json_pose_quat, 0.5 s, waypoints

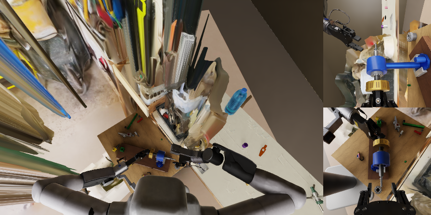R 282 -65 161, 13 56 -82, 98 -22 1, 47. L 322 102 98, 59 -81 -1, -1 0 -100, 24. Camera 37 12 1202, 47 2 -88, 5 -100 1
{"right": {"position": [0.282, -0.065, 0.161], "rotation": [0.184, -0.745, -0.597, -0.235], "gripper": 0.047}, "left": {"position": [0.322, 0.102, 0.098], "rotation": [0.217, -0.220, 0.674, -0.671], "gripper": 0.024}}

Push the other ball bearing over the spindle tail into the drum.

{"right": {"position": [0.276, -0.079, 0.130], "rotation": [0.181, -0.749, -0.597, -0.223], "gripper": 0.046}, "left": {"position": [0.320, 0.094, 0.098], "rotation": [0.213, -0.222, 0.674, -0.671], "gripper": 0.000}}
